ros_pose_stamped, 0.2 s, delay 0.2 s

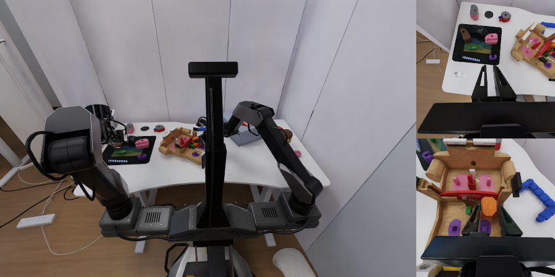R 425 64 66, 43 71 -56, 86 -51 1, 33. L 235 383 220, 75 12 -66, 16 -99 0, 13. Camera -367 25 673, 79 -2 -61, -3 -100 0
right_pose: {position: {x: 0.4250, y: 0.0642, z: 0.0656}, orientation: {x: -0.766, y: -0.437, z: -0.411, w: 0.230}}
right_gripper: {position: 0.0326}
left_pose: {position: {x: 0.2352, y: 0.3829, z: 0.2204}, orientation: {x: -0.907, y: -0.073, z: -0.414, w: 0.031}}
left_gripper: {position: 0.0135}

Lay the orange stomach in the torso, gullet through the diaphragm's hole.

right_pose: {position: {x: 0.4279, y: 0.0722, z: 0.0657}, orientation: {x: -0.769, y: -0.434, z: -0.408, w: 0.230}}
right_gripper: {position: 0.0205}
left_pose: {position: {x: 0.2354, y: 0.3830, z: 0.2204}, orientation: {x: -0.907, y: -0.073, z: -0.414, w: 0.031}}
left_gripper: {position: 0.0133}
